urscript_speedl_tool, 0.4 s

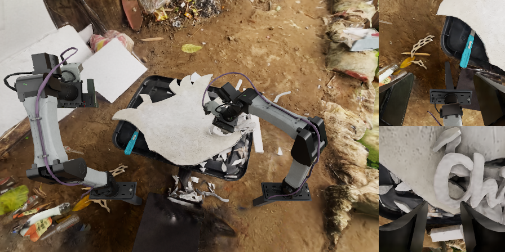R 150 833 416, -34 94 3, 28 7 96, 47. L -423 639 427, -1 87 50, 100 0 1, 87. Camera 961, -2 89 46, 100 2 0

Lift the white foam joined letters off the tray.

speedl(in_tool([-0.004, -0.003, 0.029, 0.00, 0.01, 0.00]), a=5) # right
rq_move(120) # right
speedl(in_tool([0.000, 0.000, 0.000, 0.00, 0.00, 0.00]), a=5) # left
rq_move(0) # left
